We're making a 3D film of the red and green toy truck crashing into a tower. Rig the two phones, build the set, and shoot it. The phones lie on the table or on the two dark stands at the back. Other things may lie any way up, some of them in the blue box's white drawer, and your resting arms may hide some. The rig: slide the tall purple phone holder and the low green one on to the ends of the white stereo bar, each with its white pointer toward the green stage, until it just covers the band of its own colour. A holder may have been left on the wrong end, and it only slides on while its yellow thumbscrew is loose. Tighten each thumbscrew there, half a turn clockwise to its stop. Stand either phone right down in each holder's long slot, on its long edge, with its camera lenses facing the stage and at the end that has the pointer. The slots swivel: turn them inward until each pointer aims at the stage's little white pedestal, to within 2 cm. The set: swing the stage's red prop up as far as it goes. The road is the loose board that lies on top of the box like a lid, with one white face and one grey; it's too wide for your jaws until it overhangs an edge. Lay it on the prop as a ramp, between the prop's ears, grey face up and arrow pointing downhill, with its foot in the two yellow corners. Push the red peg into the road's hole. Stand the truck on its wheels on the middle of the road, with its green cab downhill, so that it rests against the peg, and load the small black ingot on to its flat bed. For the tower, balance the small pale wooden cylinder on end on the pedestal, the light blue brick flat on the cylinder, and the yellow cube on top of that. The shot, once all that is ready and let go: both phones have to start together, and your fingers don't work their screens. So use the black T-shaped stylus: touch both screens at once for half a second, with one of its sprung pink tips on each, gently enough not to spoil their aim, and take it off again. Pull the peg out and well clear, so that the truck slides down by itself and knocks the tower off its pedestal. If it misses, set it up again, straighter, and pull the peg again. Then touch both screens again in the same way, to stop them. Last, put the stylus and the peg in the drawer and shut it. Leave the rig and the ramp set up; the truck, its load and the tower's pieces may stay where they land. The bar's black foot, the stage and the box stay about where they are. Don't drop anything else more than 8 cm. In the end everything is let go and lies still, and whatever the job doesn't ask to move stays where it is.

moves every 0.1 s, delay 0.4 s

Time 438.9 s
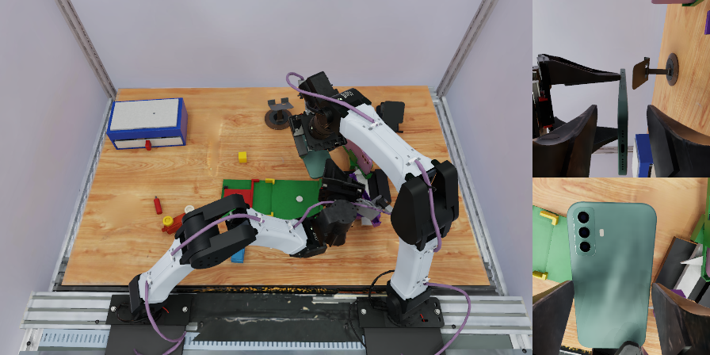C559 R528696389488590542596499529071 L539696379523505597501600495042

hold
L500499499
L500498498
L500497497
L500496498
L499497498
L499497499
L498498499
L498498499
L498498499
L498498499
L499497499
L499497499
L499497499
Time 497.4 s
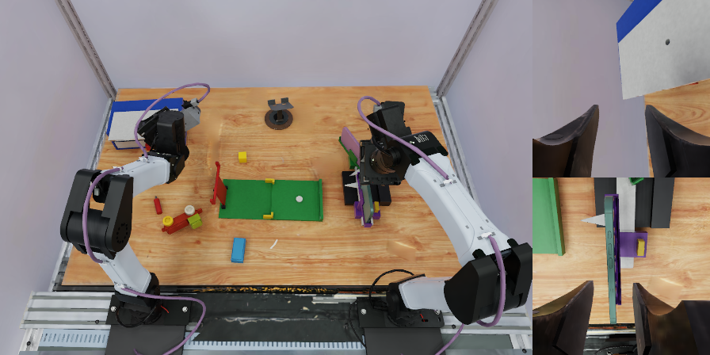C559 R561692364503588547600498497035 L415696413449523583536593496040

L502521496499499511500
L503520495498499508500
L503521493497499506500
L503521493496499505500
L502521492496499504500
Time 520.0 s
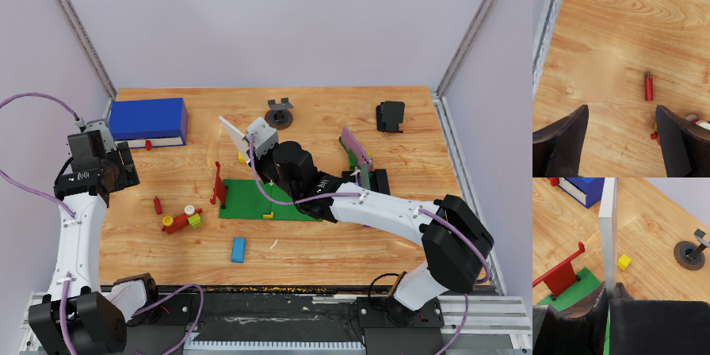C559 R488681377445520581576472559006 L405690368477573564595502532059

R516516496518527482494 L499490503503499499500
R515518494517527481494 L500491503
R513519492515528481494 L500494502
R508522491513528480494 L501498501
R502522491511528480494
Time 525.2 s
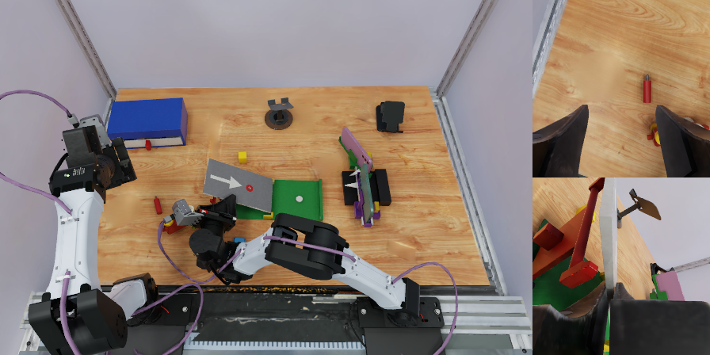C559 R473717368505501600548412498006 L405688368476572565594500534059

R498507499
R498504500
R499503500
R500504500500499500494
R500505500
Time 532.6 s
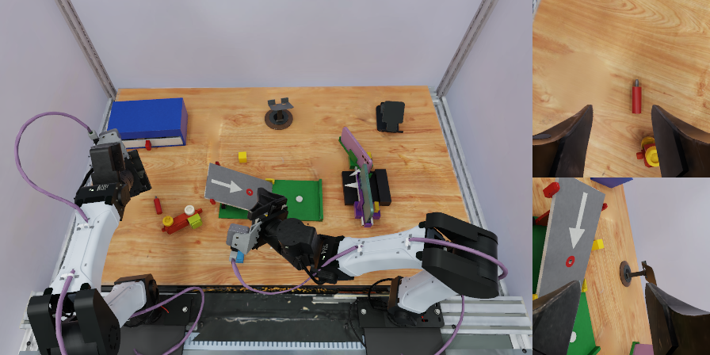C559 R493694352429521567515411544059 L412705371476568569594498534051

R519513484493473489500 L510541494496498501500
R522511481492469490500 L508538491494498501500
R525507480492467491500 L504526494496498502500
R525503479492465492500 L501516496498498502500
R520498481494467494500 L499508497500498502500
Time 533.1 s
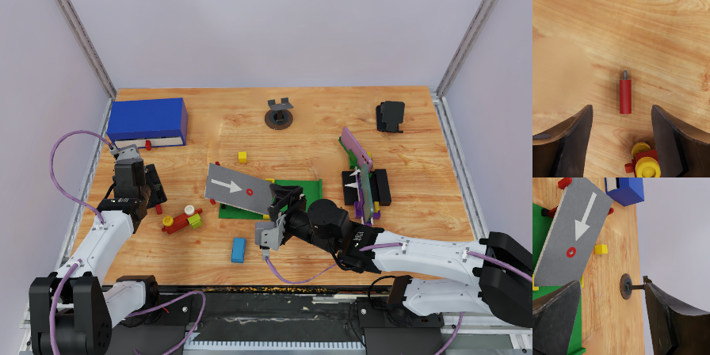C559 R501689351418525551504413549059 L417719370478571567594498533051

R515498483494470496500 L499506497
R511501484495474497500 L499507496
R507503488495479498500 L499507495499498502500
R503504493496484499500 L499506496
R501506497496488499500 L498504497
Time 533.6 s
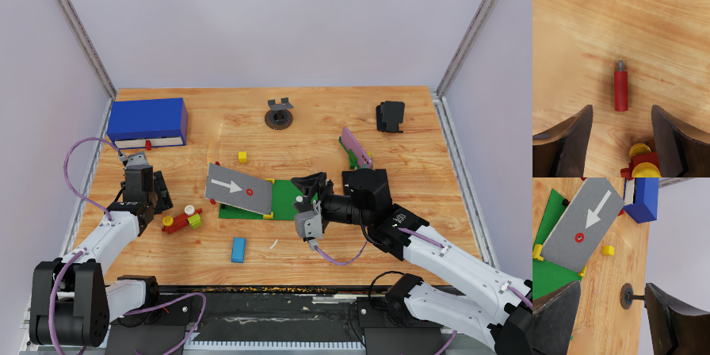C559 R516684351409532526485415551059 L419724369478572566594499533051

R501506499497491500500 L499502499
R501504501497492500500
R502503503498493500500
R502503504498494500500
R502504504497494501500
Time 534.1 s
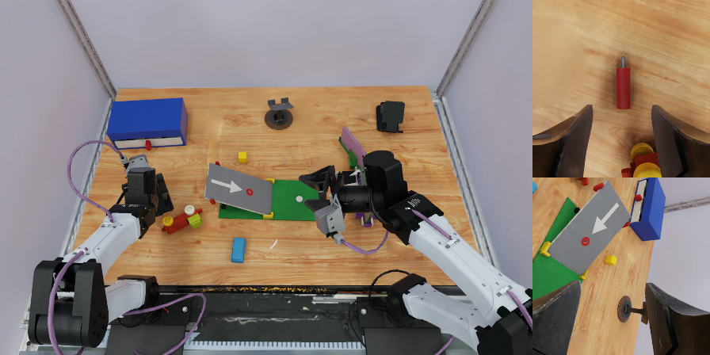C559 R519682350407533515478416549059 L419725368476572565594501534051

R500506502497495501500
R498507501496495501500
R496507499496495500500
R496507500496496500500
R497507500496496500500
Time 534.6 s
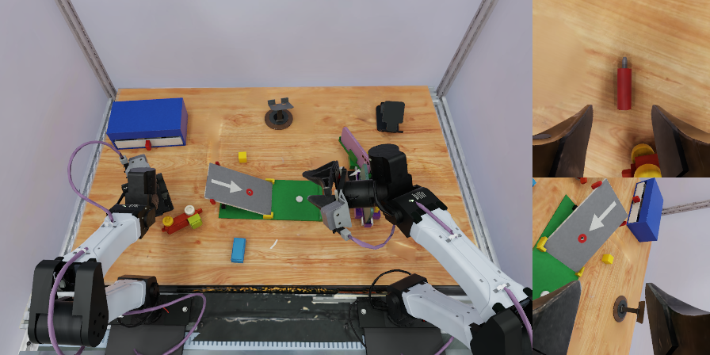C559 R521680352407533514477415548059 L418725368475572565594501535051

R497508501497496501500
R497507500497497501500
R498503500
hold
hold
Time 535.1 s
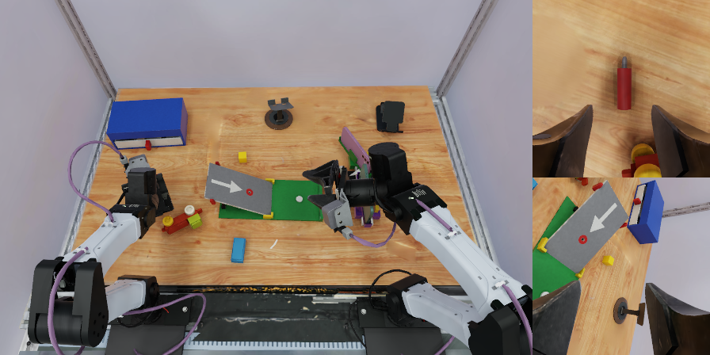C559 R520681352406533511476416549059 L419725368475572565594501535051

hold
hold
hold
hold
hold
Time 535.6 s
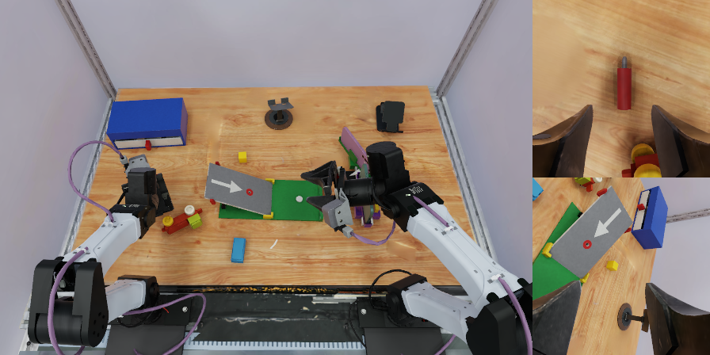C559 R520682352406533509476417549059 L419725368475572565594501535051

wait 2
R501502500
R501502500
R501502500
R501502499
R501503499
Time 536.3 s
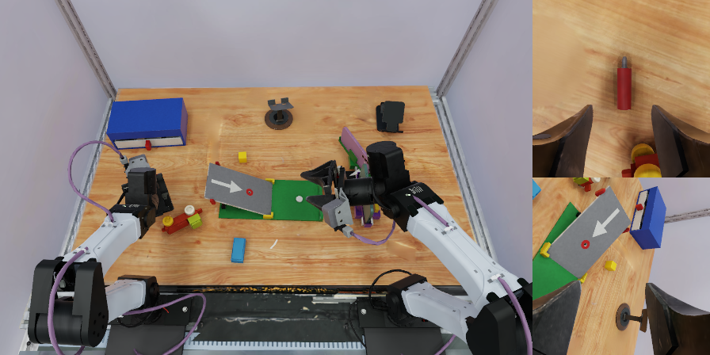C559 R520681352406532509476416549059 L419725368475572565594501535051

R500503499
R500503499
R500502499
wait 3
L500503506502500499500
L501505513505500499500
L501512513504500499500
L500512512504500499500
L500506511504500499500
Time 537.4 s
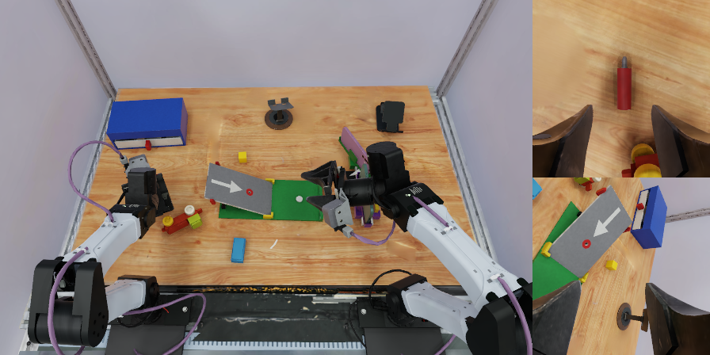C559 R520682352406532509476416549059 L419726368475572565594501535051

L499503511505500499500
L498502510504500500500
L497503508503499500500
L496504506
L496503505
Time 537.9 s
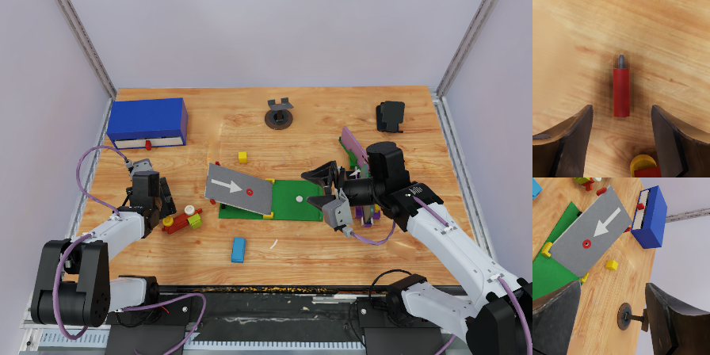C559 R520682352406532509476416549059 L419732370476573564594501534051

L496502505502499500500
L496501504
L496502504
L496502502
L496501501
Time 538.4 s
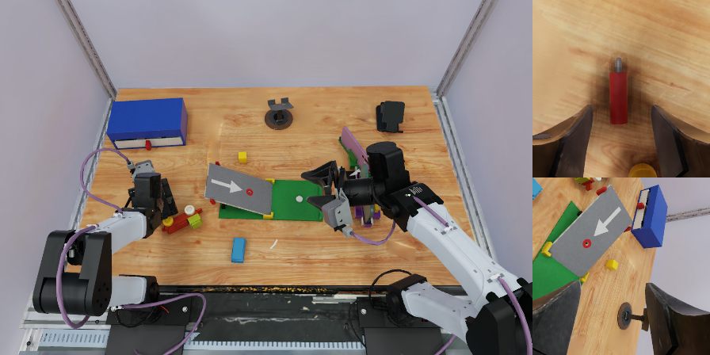C559 R520682352406533509476416550059 L419735370477573564594500534051

L496502500
L495502499
L495502499
L495502499
L496502499
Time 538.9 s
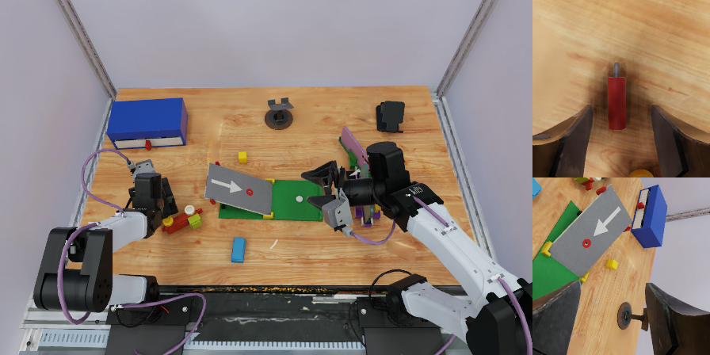C559 R520682352406533510476416549059 L419735371477572565594500534051

L497502499
L497502498
L498502498
L499502498498500500460
L500502498498500500460
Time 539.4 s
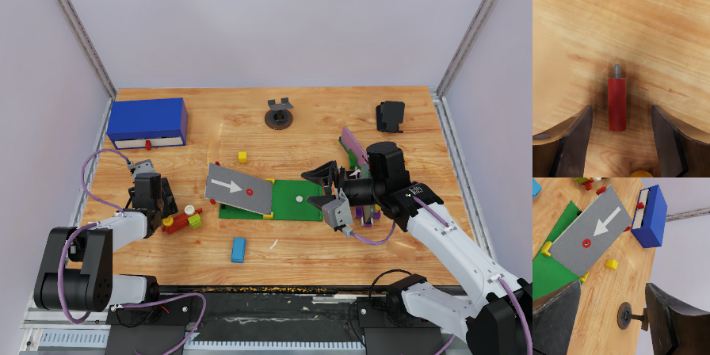C559 R520682352406533510476416549059 L419735372476571566594500534051

L501502498498500500462
L501501497498500500485
L500501497498500500486
L500501497498500500486
L500498491495500500490
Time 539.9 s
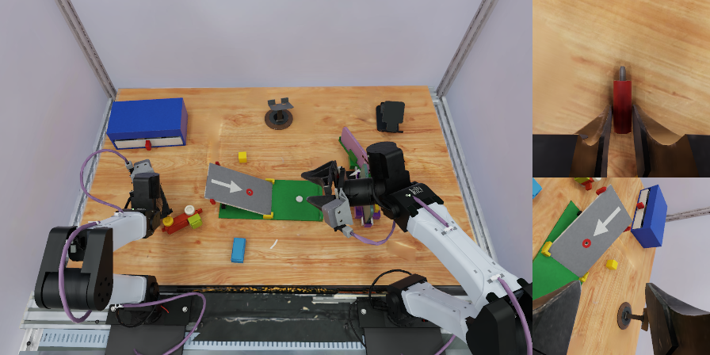C559 R520682352406533510476416549059 L418735372476571566594500535015

L500494485491500500490
L499483490494500500490
L499474497498500500490
L500468508504500500490
L501464517509500500490
L501469520510500500490
